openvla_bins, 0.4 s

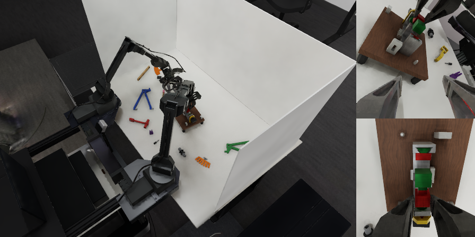R 57 -54 1416, 0 58 82, 87 -40 28, 20. L -30 -156 1511, 28 92 -27, -72 1 -69, 55. Camera 1231, 0 -58 -81

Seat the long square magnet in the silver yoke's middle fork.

126 130 129 126 129 129 0 128 128 128 128 128 128 210
